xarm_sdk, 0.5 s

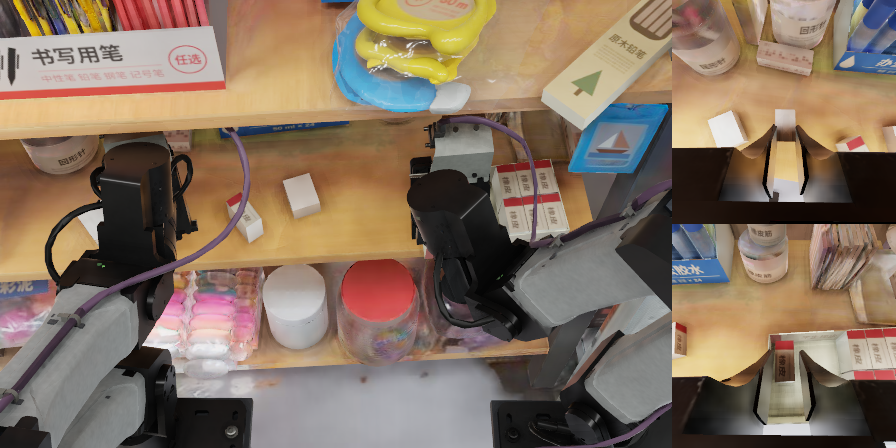R 272 -78 51, 94 8 -35, 9 -100 1, 28. L 259 241 62, 87 19 -46, 22 -98 1, 19. Camera -249 6 853, 51 4 -86, 2 -100 -3
right.set_servo_cartesian([271.5, -78.2, 50.9, 177.6, -69.8, 7.4])
right.set_gripper_position(274)
left.set_servo_cartesian([258.5, 241.4, 62.0, 178.8, -62.9, 13.6])
left.set_gripper_position(188)

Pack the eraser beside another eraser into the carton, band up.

right.set_servo_cartesian([215.4, -77.8, 64.6, 145.5, -62.9, 56.2])
right.set_gripper_position(461)
left.set_servo_cartesian([251.2, 211.2, 76.6, 125.3, -41.5, 73.5])
left.set_gripper_position(69)
